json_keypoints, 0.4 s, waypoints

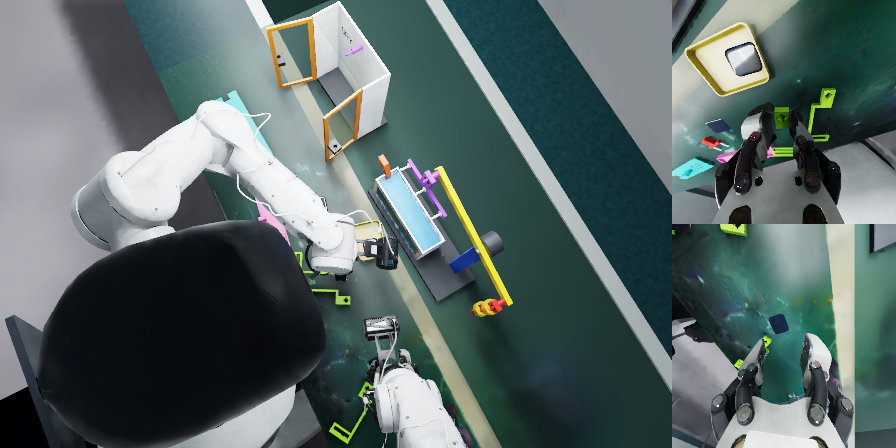R 270 -162 107, 9 24 -97, 95 -32 0, 50. L 287 77 63, 10 -5 -99, -50 -87 -1, 19. Camera 187 -75 1213, 10 21 -97, 90 -45 0
{"right": {"points": [259.3, -190.6, 222.7, 236.6, -150.5, 106.6, 302.5, -172.9, 106.8]}, "left": {"points": [274.3, 83.2, 182.1, 277.1, 60.7, 62.6, 296.4, 94.1, 63.0]}}

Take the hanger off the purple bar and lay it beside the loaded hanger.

{"right": {"points": [259.2, -190.6, 222.7, 236.7, -150.5, 106.5, 302.1, -172.8, 106.8]}, "left": {"points": [279.3, 76.8, 162.3, 280.5, 67.5, 42.2, 290.4, 84.8, 42.7]}}
